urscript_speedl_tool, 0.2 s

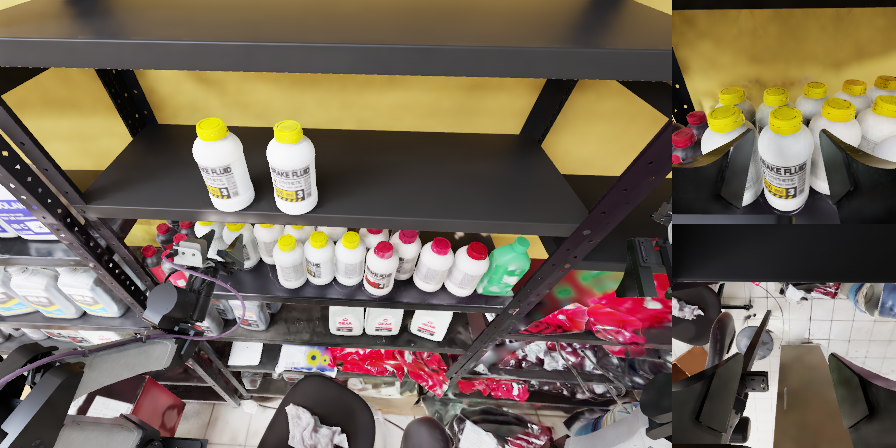R 587 508 295, 1 89 46, 100 1 -4, 87. L -261 544 463, 16 -35 92, 99 1 -16, 67. Camera 703, 0 74 68, 100 0 0

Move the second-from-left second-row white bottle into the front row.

speedl(in_tool([0.000, 0.000, 0.000, 0.00, 0.00, 0.00]), a=5) # right
rq_move(0) # right
speedl(in_tool([-0.029, -0.006, 0.069, 0.09, 0.02, 0.04]), a=5) # left
rq_move(60) # left
